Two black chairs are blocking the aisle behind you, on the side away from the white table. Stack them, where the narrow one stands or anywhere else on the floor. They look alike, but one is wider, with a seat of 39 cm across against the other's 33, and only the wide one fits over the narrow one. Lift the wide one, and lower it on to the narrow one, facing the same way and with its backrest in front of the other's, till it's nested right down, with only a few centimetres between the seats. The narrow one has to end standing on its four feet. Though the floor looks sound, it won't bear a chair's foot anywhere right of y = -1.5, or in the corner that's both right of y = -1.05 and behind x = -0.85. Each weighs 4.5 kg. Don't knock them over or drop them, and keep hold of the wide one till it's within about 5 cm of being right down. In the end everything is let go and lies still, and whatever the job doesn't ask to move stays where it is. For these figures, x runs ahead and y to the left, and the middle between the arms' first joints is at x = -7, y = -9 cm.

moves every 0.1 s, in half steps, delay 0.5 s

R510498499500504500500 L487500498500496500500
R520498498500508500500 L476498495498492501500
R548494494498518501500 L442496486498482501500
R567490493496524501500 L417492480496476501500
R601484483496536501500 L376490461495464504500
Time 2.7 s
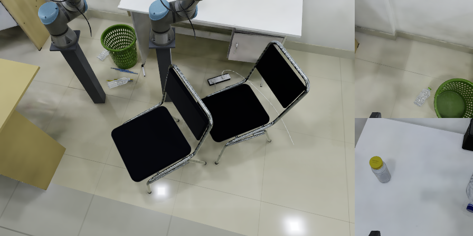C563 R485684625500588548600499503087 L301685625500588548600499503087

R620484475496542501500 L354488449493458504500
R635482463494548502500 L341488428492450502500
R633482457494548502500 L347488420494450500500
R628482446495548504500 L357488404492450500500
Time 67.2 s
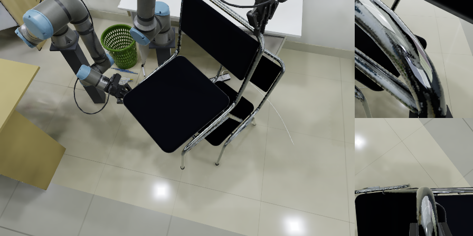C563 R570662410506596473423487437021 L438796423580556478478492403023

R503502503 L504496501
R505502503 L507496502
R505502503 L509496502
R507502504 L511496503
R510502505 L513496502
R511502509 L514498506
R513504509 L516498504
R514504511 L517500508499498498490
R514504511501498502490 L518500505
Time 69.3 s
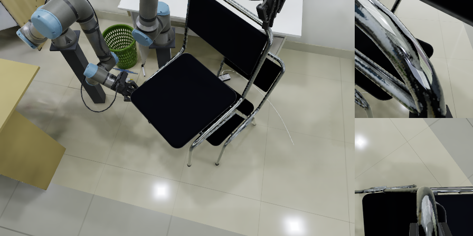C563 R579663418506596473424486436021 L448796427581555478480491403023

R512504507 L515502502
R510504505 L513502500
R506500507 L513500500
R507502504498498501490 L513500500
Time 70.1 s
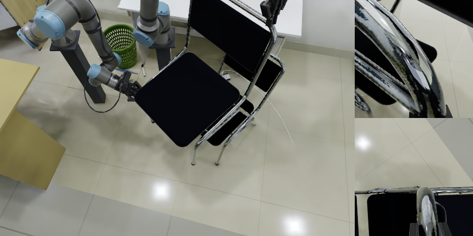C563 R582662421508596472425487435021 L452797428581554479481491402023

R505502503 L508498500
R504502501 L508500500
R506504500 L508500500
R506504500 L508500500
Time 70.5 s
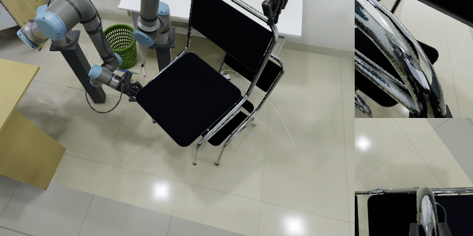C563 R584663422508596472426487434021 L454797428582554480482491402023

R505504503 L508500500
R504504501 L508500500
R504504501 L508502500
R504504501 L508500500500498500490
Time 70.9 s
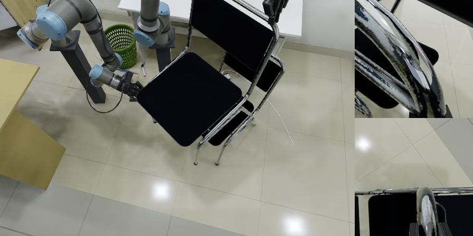C563 R584662423508596472426487434021 L455797428582554480482490402023

R505504503 L508500500
R504504501 L504500501
R504504499 L506498498
R504504499 L506498500
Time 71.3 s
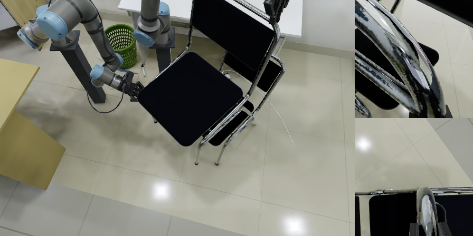C563 R585662423508596472426487434021 L456797428582554480482490402023

R504502501 L506498500
L504498501
hold
R499504498
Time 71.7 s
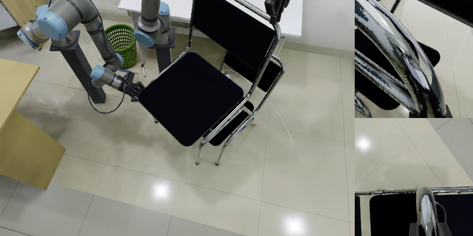C563 R586662424508596472426487434021 L456798428582554481483490402023

R499504498
R499504498
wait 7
R501504498500498500490
R502504499 L504500499
R504502501 L508500500
R505502503 L510500499
R507502504 L515500500
R512504505 L516500499498498499490
R516504506 L521500500
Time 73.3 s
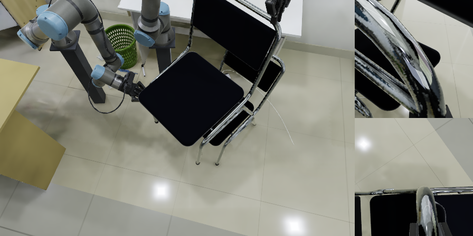C563 R587663424508596472426487434021 L457798428582554481483490402023

R519504507500498500490 L523500500
R523504508 L527500500
R526506509 L529500500500498500490
R526506509501498502490 L529502500
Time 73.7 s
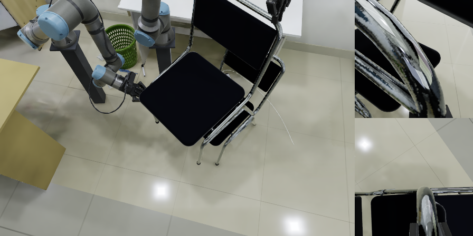C563 R588662425509596472426487434021 L458798428582554481483490402023

R523506508 L529502498499496498490
R523506508499496502490 L529502500
R525506507 L529500500
R525506507 L527500500
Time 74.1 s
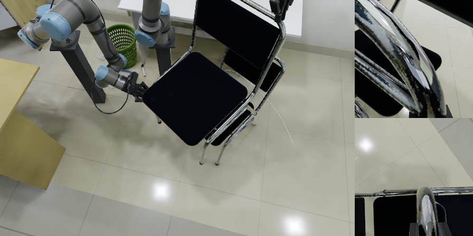C563 R591662426509595472427487433021 L462798428582553481484489402023

R525506507 L527500500500498500490
R524506510500498500490 L526500503
R524506510 L526500505
R522506510 L526500509
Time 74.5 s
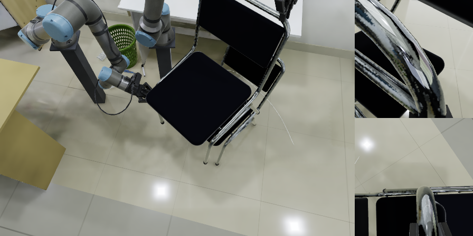C563 R595663428509595472428487432021 L467799427583553482486489402023

R522508512 L526502509
R521508515 L525502514
R521508515 L525502514
R520508517 L522502517
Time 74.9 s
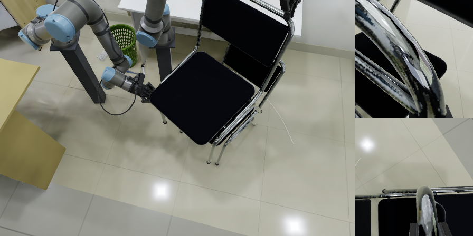C563 R600663430510595471429486431021 L471799428583553483487489401023

R519508515 L522502517
R518510518 L522502519
R519510515 L522502517
R517512516 L520504517
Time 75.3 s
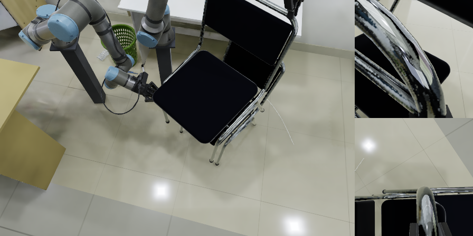C563 R604664432510595471429487431021 L475800430583553483487489401023

R517514516 L519506515
R517518514 L519510515
R514520513 L518512511
R510526507 L513518509
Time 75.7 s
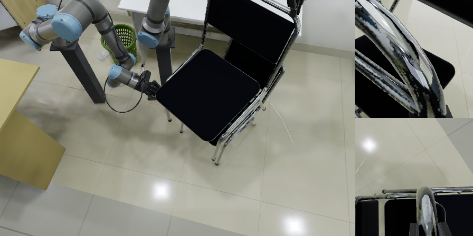C563 R607665435510595471429487431021 L478801433583554483487489401023

R508526506 L510518505
R505526503 L509518504
R505524503 L509518504
R504526501 L509518502
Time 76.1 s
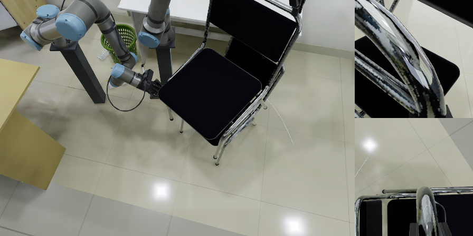C563 R610667438510595471429487431021 L481803436583554483487489401023

R504524501 L509516502
R506524500 L509516502499498498490
R506524500501500502490 L509514502
R508524500 L509514502
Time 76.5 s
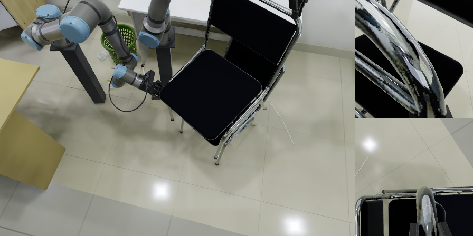C563 R611671439510595471429486431021 L482807437582554483487489401023

R508524498 L507512502
R508522500 L507508502500500500490
R508520500 L507506502
R508518500 L506506500
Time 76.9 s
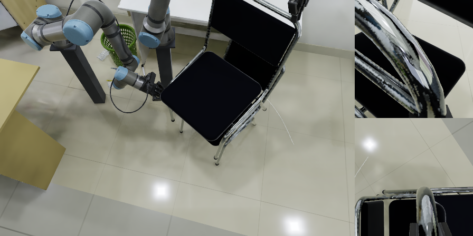C563 R613676439510595471429486431021 L483811437583554483487489401023

R508522498501500502490 L506508500
R506520500 L506508500
R506518500 L507506502
R506516500 L507504502500500500490
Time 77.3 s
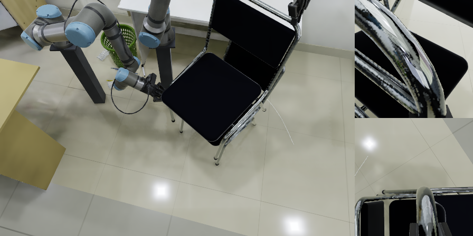C563 R614679439509595472429486431021 L484813438583554484487489401023

R506516500501500502490 L504502501
R504514501 L504502501
R504514501 L504502501
R504512501 L506502500
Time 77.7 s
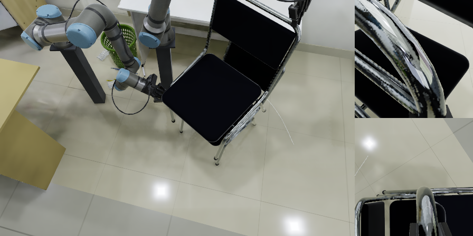C563 R615681439509595472429486431021 L484815438582554484488490401023

R504514501 L506502500
R504512499 L504502501
R504512499 L504502501
R502510499 L504500501
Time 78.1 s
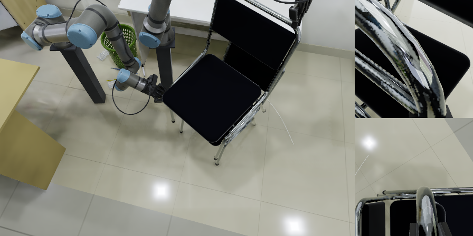C563 R616683440509596472429486431021 L485816438582555484488490401023

R502510499 L504500501
R502510499 L504500501
R502508501501500502490 L506498500
R502508501 L506498500
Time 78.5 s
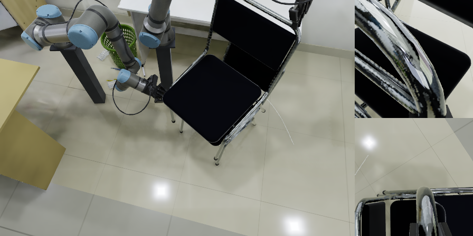C563 R616684440508596472429486431021 L485817438582555484488490401023

R504510501 L504500501
R502510499 L504500501500500500490
R504512499 L504500501
R504510501 L504500501
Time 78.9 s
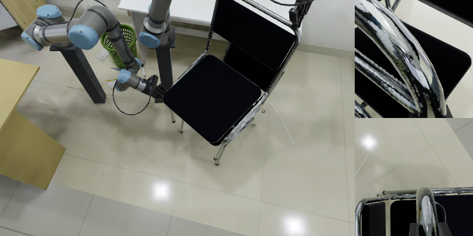C563 R617685440508596472429486431021 L485818438582555484488490401023

R504510501 L506498500
R502508501 L504498501
R500508500
R500506500
